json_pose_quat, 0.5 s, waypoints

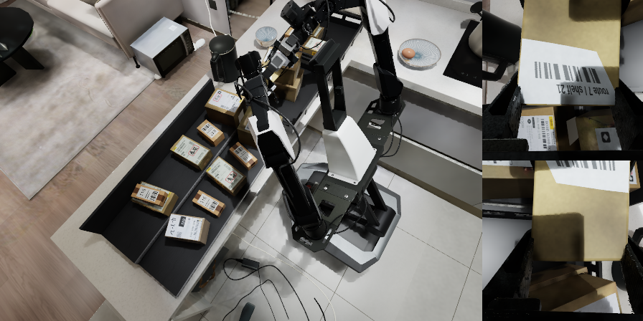R 380 -27 248, 29 70 -65, 92 -2 39, 63. L 383 39 248, 36 -67 -65, -88 -2 -47, 62. Camera -2 564 929, 33 -28 -90, -79 -60 -11
{"right": {"position": [0.380, -0.027, 0.248], "rotation": [0.131, -0.593, -0.687, -0.399], "gripper": 0.063}, "left": {"position": [0.383, 0.039, 0.248], "rotation": [0.086, 0.586, -0.693, 0.411], "gripper": 0.062}}

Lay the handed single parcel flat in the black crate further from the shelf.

{"right": {"position": [0.380, -0.027, 0.247], "rotation": [0.128, -0.593, -0.687, -0.399], "gripper": 0.021}, "left": {"position": [0.383, 0.039, 0.249], "rotation": [0.089, 0.586, -0.690, 0.415], "gripper": 0.077}}
